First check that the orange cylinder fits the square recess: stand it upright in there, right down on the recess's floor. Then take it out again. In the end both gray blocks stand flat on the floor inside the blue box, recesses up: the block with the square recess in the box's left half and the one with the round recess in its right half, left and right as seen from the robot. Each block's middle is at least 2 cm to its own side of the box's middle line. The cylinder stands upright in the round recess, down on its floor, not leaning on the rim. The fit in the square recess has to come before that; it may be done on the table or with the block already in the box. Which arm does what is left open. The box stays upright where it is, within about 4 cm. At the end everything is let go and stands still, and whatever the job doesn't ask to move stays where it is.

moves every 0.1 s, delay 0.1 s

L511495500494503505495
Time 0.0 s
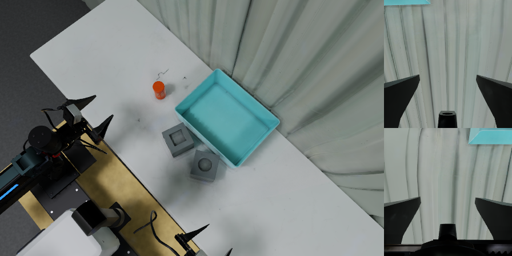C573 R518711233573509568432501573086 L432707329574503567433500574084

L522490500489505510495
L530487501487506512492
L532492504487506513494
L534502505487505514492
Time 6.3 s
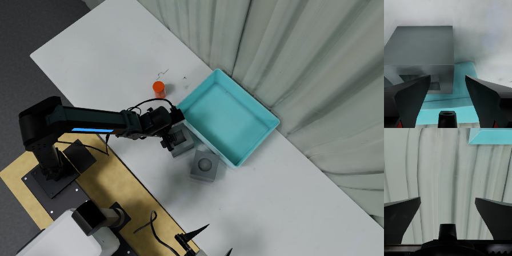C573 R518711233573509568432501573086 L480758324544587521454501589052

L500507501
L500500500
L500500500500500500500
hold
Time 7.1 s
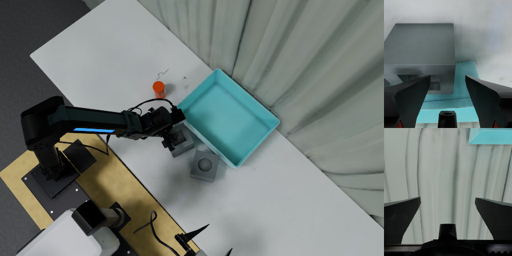C573 R518711233573509568432501573086 L481758324545587522454501589052

L497501499500500501460
L499500500500500501463
L498501501500500501481
L498501501500500501481
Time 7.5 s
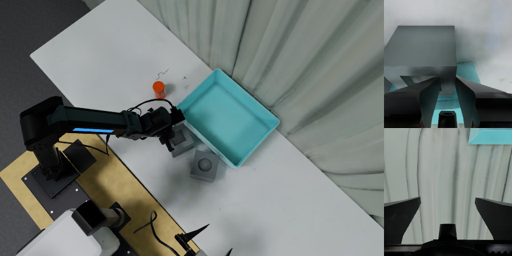C573 R518711233573509568432501573086 L481758324544587521454502589020

L498501501500500501481
L498501500
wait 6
L491491498
L484482496
L490469498501499499490
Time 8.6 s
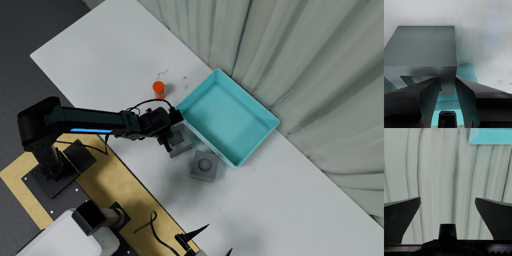C573 R518711233573509568432501573086 L476756322541589520454501589020

L501460502501497497490
L505458503501497497490
L505458501500496497490
L504459500500496498490
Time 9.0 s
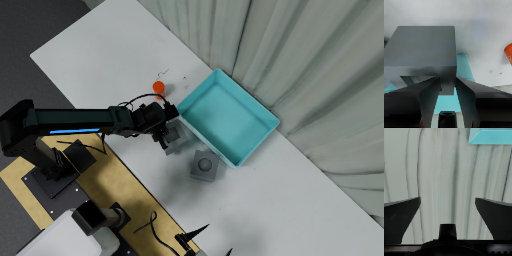C573 R518711233573509568432501573086 L476742323541588522452500588020

L504458500500496498490
L503472500501497498490
L509474505501497498490
L515470510500496498490
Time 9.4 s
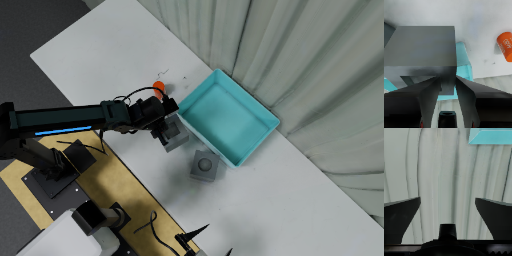C573 R518711233573509568432501573086 L476731323539589524449500586020

L518465513501495497490
L522478519501494498490
L526491524500495499490
L530496527500495498490
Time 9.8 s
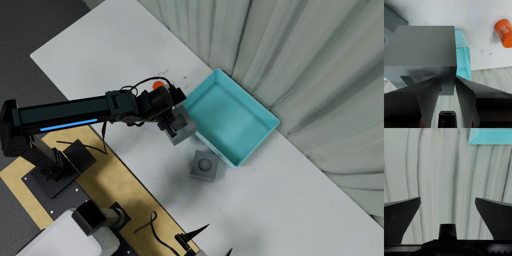C573 R518711233573509568432501573086 L484724329538589526444500583020

L521494517501497497490
L523493517501497497490
L528493522501497497490
L533494528501496497490
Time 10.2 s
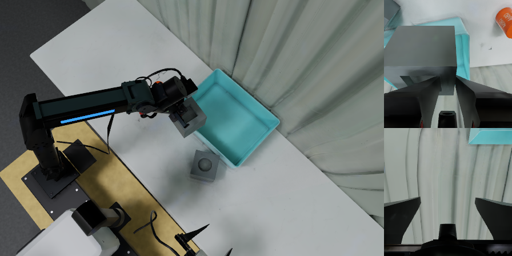C573 R518711233573509568432501573086 L493723336537589527441500581020

L521495518501497497490
L520498517501496498490
L527498522501496498490
L532500528501495497490
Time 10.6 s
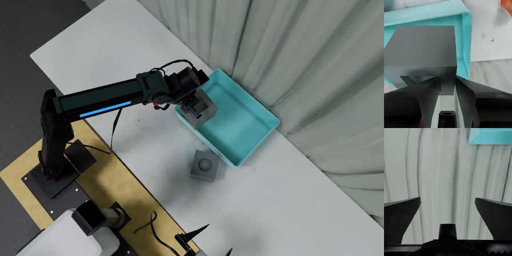C573 R518711233573509568432501573086 L503724345536589529438500578020

L521514520501495498490
L512526512501495498490
L510531508501495498490
L510531507502495496490
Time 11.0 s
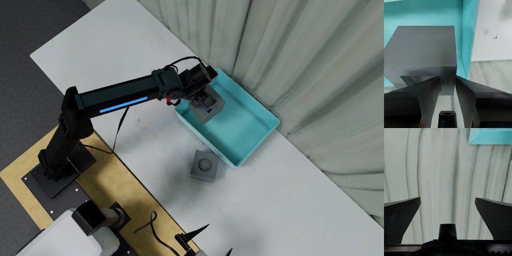C573 R518711233573509568432501573086 L506734348533590530434499575020

L509531506502495496490
L509532504502495496490
L509517503502497496490
L508517503502497496490
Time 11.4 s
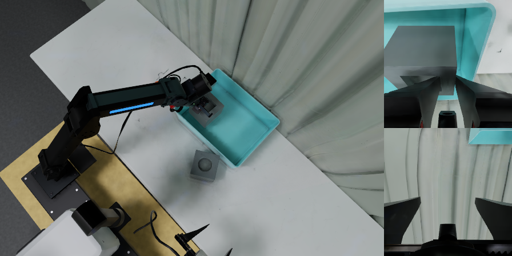C573 R518711233573509568432501573086 L505748349530590532431498572020

L508523504502497495490
L507522504502497496490
L507516503502498497490
L509509504502499496490
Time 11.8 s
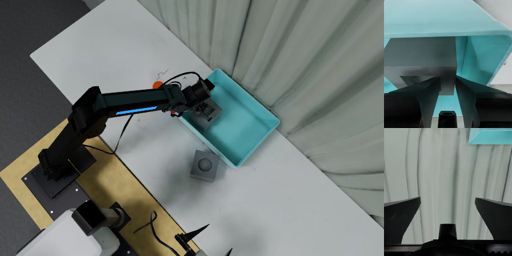C573 R518711233573509568432501573086 L505756349531589533429498571020

R498495514497495503494 L508505503502499496490
R496489528493491506494 L505503501
R497486522496493503500 L503502501
R499488523496494502494 L503502501501500499523
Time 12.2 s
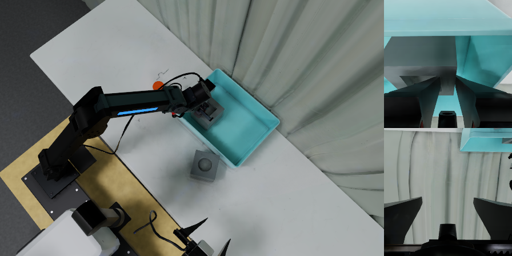C573 R517709240566517573426501567080 L507757350533588534429500570020

R500494531493492505494 L503502500501500499523
R499492532494491504500 L503502500501500499518
R499496532495492504494 L503501501
R498503535494491505494 L502501501
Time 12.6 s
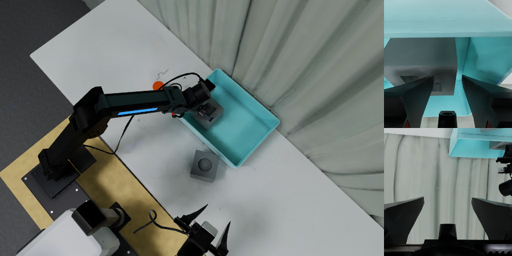C573 R517709251557529577420502559072 L507757350533588534429499570042

R497505536493491504500 L502501501
R496508535494492504495 L503489500
R495512535494492504495 L502477500
R495514533494493504500 L503469501
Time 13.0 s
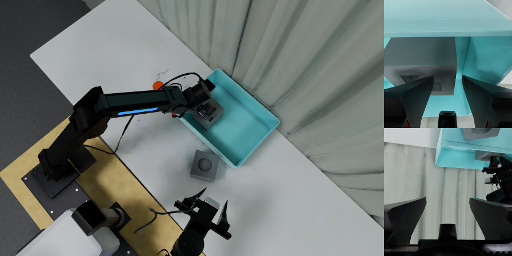C573 R516715266545543578413502549065 L507753350533588534429499570042

R494516532494493503495 L497473503503503494507
R492519531494493503500 L489482505505506491507
R492520529494493503500 L488486508506507489500
R491521527494494503500 L488488511508508487507
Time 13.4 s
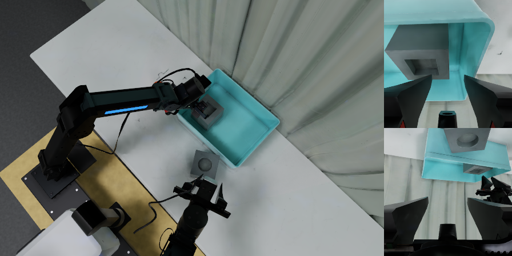C573 R513722276537551577410501543061 L502747350540584535432501573048

R490524526494494503500 L485490511508508486507
R490525524494494503500 L484492512508508486500
R489527522494494502493 L484492512508508486507
R487528521494494502493 L484491511508509485506
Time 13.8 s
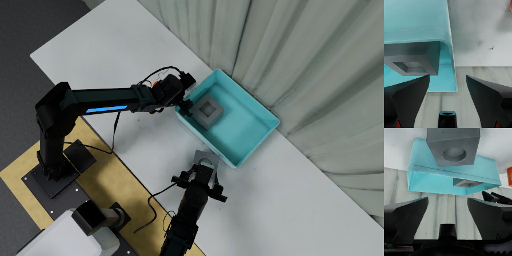C573 R509733285529560575407501536058 L493747353554575537439505579057

R487529519494494502500 L484491511508509486500
R487529518494494502500 L483491511509509486507
R486530517494494503500 L482492511509509486507
R485531516494494503500 L482492511509509486500
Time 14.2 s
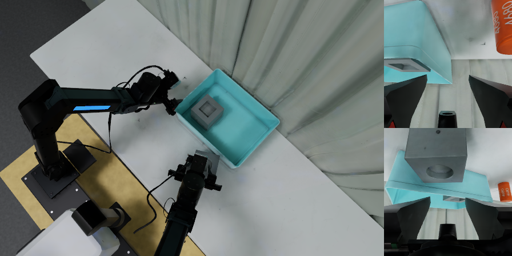C573 R504745291522567571404501529054 L483747357568564537447507585066

R491518510497496502500 L479493511510510484507
R496506505 L475494512511512483507
R499500503 L484494509509509487500
R499501502 L485494507509509487507
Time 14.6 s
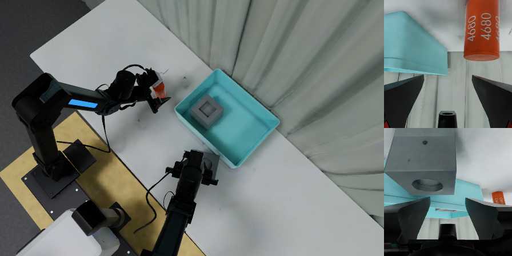C573 R502749293519569570404500526054 L472748361582547534458508591074

R499502501 L483496506509510487507
R499502501 L480499508509508488500
R499502501 L491494503507506492500
R499502501 L494494502506506493506
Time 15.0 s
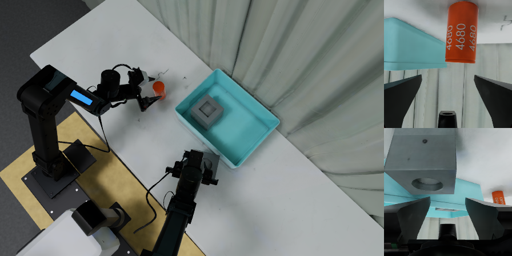C573 R502749293519569570404500526054 L466749364588536531465506593079

R499502501 L492497502505506493506
L490499503505505494500
L492497501505504494500
L494497501505504495500
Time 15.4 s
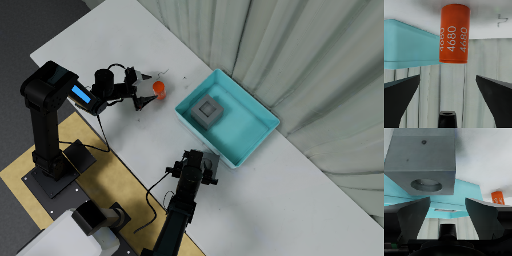C573 R502749293518569570403500526054 L463750365591529528469505595084

L494498500504504495500
L494498501504503496500
L494498501504503496500
L496498500503503496500
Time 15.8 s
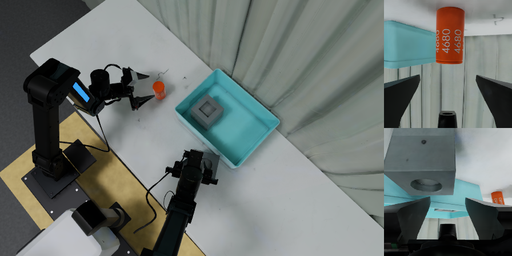C573 R502749293518569570403500526054 L460750366593525526472503596084

L498497499502503497500
L500496498502502498500
L500497498
L500497498
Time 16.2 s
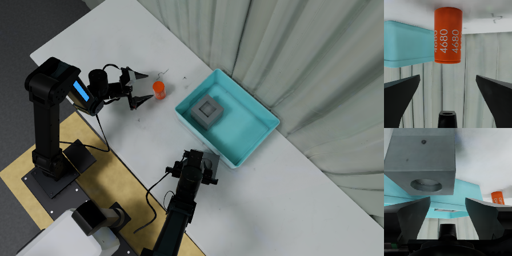C573 R502749293518569570403500526054 L459750366594522525474503596084

L500498499
L500498499
L500498499
L500498498
L500498498
L500498499
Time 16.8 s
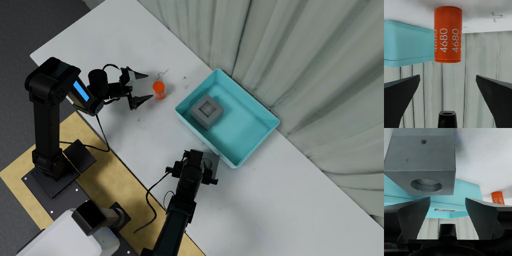C573 R502749293518569570403500526054 L459750366594522525474502596084

hold
hold
hold
hold
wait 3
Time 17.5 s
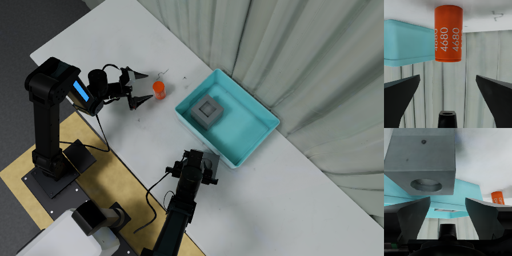C573 R502749293518569570403500526054 L459750366594522525474502597084

hold
R500505500492500502500 L511503502
R500508499485500504500 L521506504
R499509496486500503500 L518506503
R498514492489500502500 L510510502
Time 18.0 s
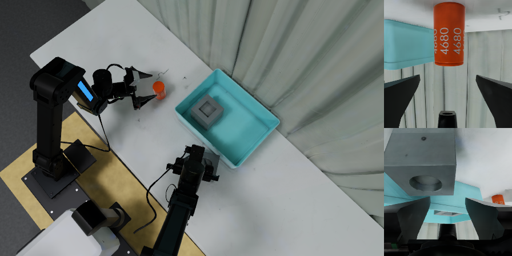C573 R502750295516577562403499525054 L465751367595521524476501597084

R498515494491500501500 L506514503
R499513496493501501500 L506516502
R499509497495501501500 L505512501
R500508497496501500500 L504509501
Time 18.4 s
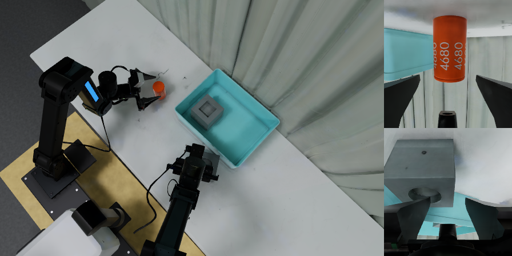C573 R502755294514582556403500525054 L466756367595522524475502597084

R500507498 L504507501
R500507498 L503507501
R500506499 L503508501
R500506499 L503508500
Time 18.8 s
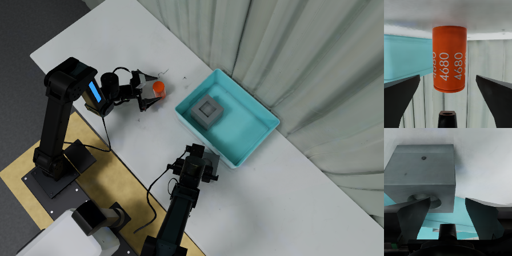C573 R502756294514583554403500525054 L467759368595521524475501597084

R500506498 L503507500
R500504498 L502504500
R500503498 L501502500
R500502498499500500460 L501501500500499501460
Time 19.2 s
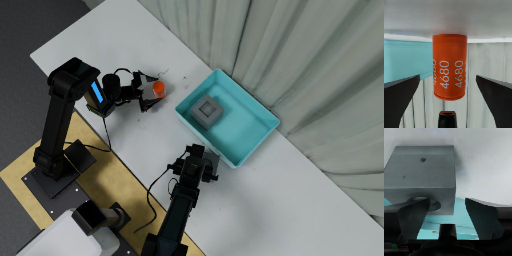C573 R502757294514583554403500525054 L468760368595521524475501597084

R500502498499500500460 L501501500499499501460
R500502498499500500461 L501501500499500500460
R498503497499501500476 L501501500499500500466
R498503497499501500476 L501501500500500500472
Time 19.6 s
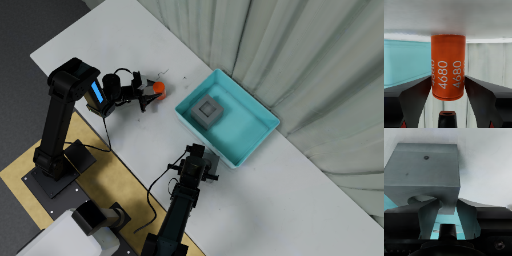C573 R502757294515582555403501525025 L468761368594522525474502597046

R499503497499501501476 L501501499500500500472
R499503497 L501500499500500500472
R498503497
R498503497
R499503497
R499503497
R498502497
R498503497
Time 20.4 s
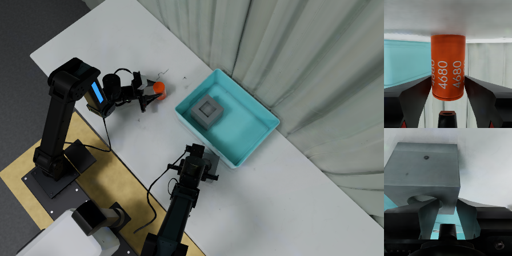C573 R502757294515582555403501525025 L468761368595522524475502597046

R499503497
R498503497
R498503497
R498503497
R499503497
R499502497
R498502497
R499503497
R499503497
R498502497
R499502497
R499503497
R498503497
R498502497
R499502497
R499503497
R498503497
R499502497
R499503497
R493494491
R487485486
R489473489499502500490
R497463498500504499490
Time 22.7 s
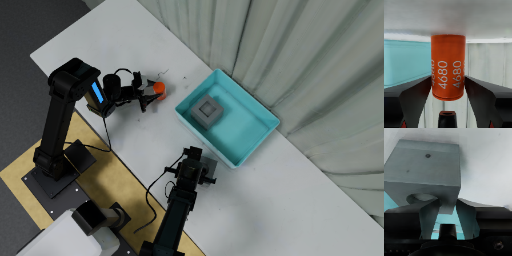C573 R498753290513584553403499525024 L468761368594522525475502597046

R503460501501505498490
R504460500501506498490
R503460499500506499490
R502459500500506499490
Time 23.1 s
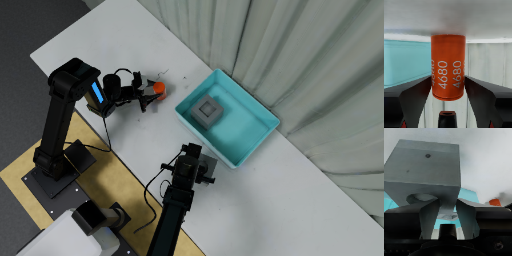C573 R499739290517584552405499531024 L468761368594522525475502597046

R504459501500506499490
R504459501500507498490
R505460501500507498490
R514470511500507498490
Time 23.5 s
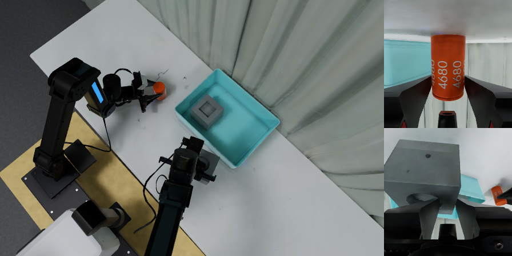C573 R499724292520583551407499538024 L468761368594522525475502597046

R523480520500508499490
R527488523500508498490
R527492523500507498490
R528494525500507498490
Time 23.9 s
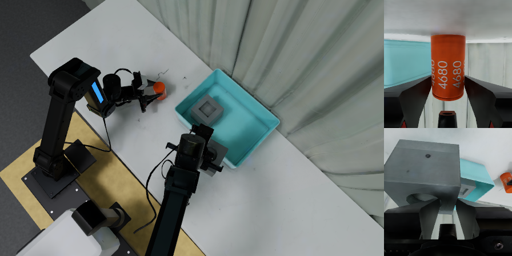C573 R507719300524584549411499545024 L468761368594522525475502597046

R529495526500507498490
R529496526500506498490
R529496526500506498490
R528496526500506498490
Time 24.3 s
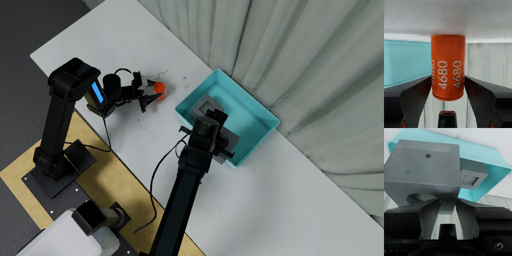C573 R518719311528584547414499551024 L468761368594522525475502597046

R526506523500507498490
R524516520500508498490
R522519517499508498490
R517523514500507498490
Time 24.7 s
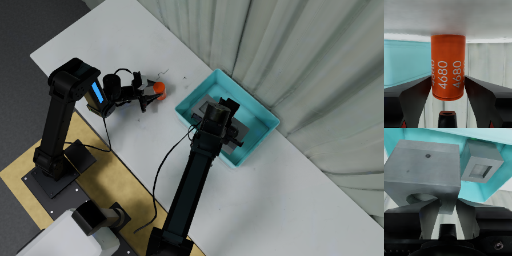C573 R526726320531584544418500558024 L468761368594522525475502597046

R513527510501507498490
R512531508501507498490
R512533508501507498490
R513532508501507497490
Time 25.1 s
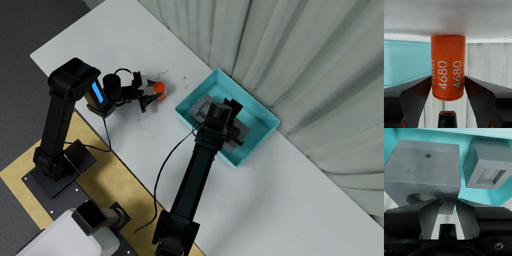C573 R528738323533585542423499563024 L468761368594522525475502597046

R513531509501507497490
R512532508501507497490
R512532508501506497490
R510518506502505497490
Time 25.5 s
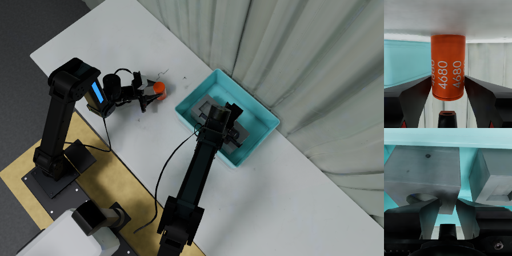C573 R531753325536585539427500568024 L468761368594522525475502597046

R508511503501503497490
R507509503501502497490
R505508501500502497490
R503505499
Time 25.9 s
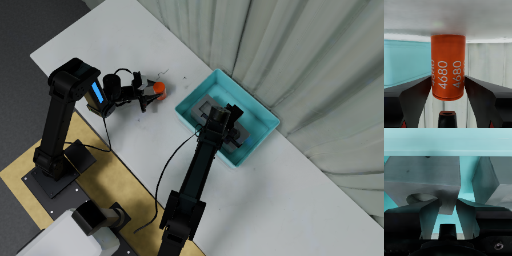C573 R533756327539583540428500570024 L468761368594522525475502597046

R502505498499501499520 L505487498
R502505498499501500520 L510473495
R502505498499501500515 L511471495
R501504497 L513473495
